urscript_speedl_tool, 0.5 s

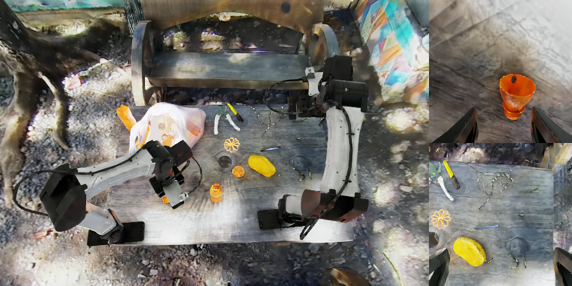R 280 628 456, -2 88 48, 100 -2 7, 98. L -168 857 266, 1 99 -12, -82 -7 -56, 50. Camera 937, -1 88 47, 100 1 0

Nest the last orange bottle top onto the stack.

speedl(in_tool([0.000, 0.000, 0.000, 0.00, 0.00, 0.00]), a=5) # right
rq_move(0) # right
speedl(in_tool([-0.090, 0.038, 0.024, 0.06, 0.17, -0.31]), a=5) # left
rq_move(127) # left
